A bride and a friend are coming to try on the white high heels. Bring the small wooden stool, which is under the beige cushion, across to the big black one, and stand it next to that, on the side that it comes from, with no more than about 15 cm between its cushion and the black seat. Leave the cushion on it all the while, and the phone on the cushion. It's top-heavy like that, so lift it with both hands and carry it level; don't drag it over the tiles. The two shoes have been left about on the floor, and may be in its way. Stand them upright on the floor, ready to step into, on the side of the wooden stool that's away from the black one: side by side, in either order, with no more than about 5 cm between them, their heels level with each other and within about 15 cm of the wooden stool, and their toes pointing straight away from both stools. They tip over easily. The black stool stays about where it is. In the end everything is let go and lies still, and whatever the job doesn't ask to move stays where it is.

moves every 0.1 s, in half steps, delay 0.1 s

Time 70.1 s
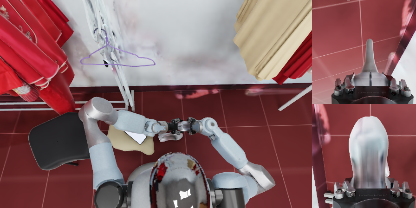C567 R559805332478593530503531405070e631744248 L552797334575562522501466594063e435686320

R505482494500500500532
R507468489498500500513 L504498498
R511448487e531466507 L504496498
R516436484502502500500e538456502 L504496500e492508497
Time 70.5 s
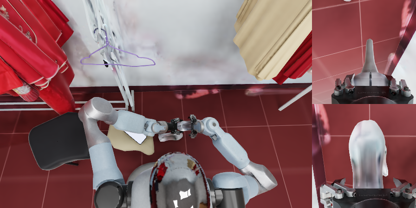C567 R560800331478593529503530405103e633742248 L551798334575562522501466594063e435686320

R515448488 L504496500e492508497
R518450486506504505500 L508494505502504504490
R528450483507508509500 L511492507501506510490
R528456487509508507500 L513490511503506508490
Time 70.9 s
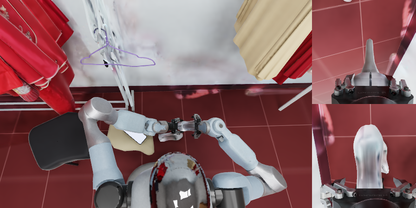C567 R563789328476591533499534406103e639735245 L552797334574564521503466594063e435685320

R529472489511510509500 L517486514503508510490e510490503
R533480491513514513500 L517488514503510512490e514488503
R533488489509514511500 L522478518505508509490
R527498493509514511500e453540415 L518484516503508510490
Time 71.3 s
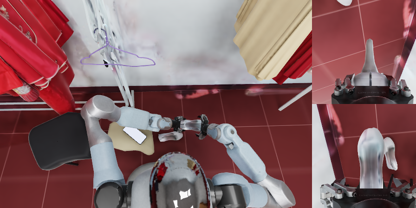C567 R569782328472586544487542410103e639734229 L555795337569570517512464593063e439682321

R523504496509512511500e438554419 L517488512501508512490
R519510494505512511500 L516486516503506508490e508500503
R518506500505510507500 L513488513503504506490e498510500
R512506499504508504500 L509492509501502506490
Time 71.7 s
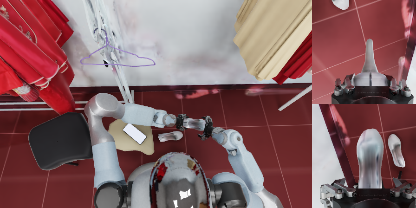C567 R573783328471581551478547414103e630740216 L558793339565574515519465592063e443679322

R510506497503506506500e455528467 L509492507501504506490
R510506499503506506500e449532465 L509490507502504504490
R512508499503508506500 L507492511502504504490e496512500
R512508499504506504500 L507494509499504506490e492518499
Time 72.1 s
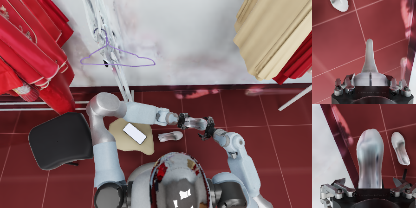C567 R574783329470578555473548417103e624744210 L559792339563577514523465591063e445678322

R506508497 L505494507
R502506496e488508497 L503496506
R502504498e492506499
hold
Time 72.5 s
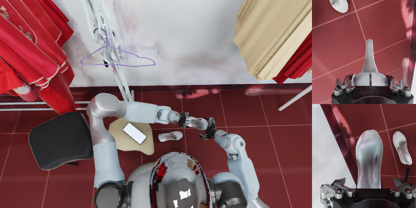C567 R575784329470577556471549418103e621745207 L560791340562578513525466591063e444680322

hold
hold
hold
hold
